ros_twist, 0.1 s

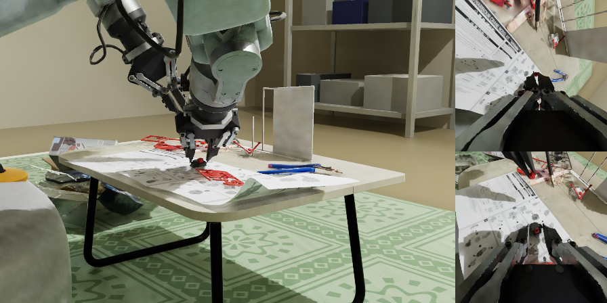R 415 -30 20, 28 70 -66, 93 -37 1, 24. L 428 32 74, 42 -30 -85, 72 -47 52, 6. Camera -53 -805 198, 55 82 -18, 83 -56 0

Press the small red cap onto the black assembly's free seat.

right_twist: {linear: {x: 0.002, y: 0.000, z: 0.003}, angular: {x: 0.00, y: 0.00, z: 0.00}}
right_gripper: {position: 0.000}
left_twist: {linear: {x: -0.028, y: -0.054, z: -0.014}, angular: {x: -0.61, y: 0.72, z: 0.26}}
left_gripper: {position: 0.000}
